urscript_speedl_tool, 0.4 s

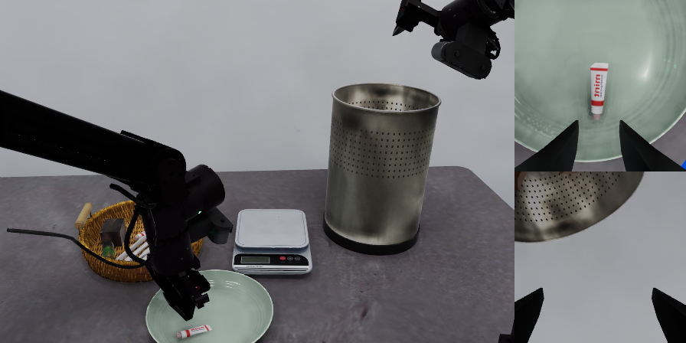R 271 133 800, -29 47 83, -91 -42 -8, 87. L -112 481 548, 8 99 6, 52 1 -85, 31. Camera 545, 0 42 91, 100 0 0

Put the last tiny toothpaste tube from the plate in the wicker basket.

speedl(in_tool([0.000, 0.000, 0.000, 0.00, -0.01, 0.00]), a=5) # right
rq_move(0) # right
speedl(in_tool([0.000, -0.003, 0.025, 0.00, -0.10, 0.03]), a=5) # left
rq_move(163) # left
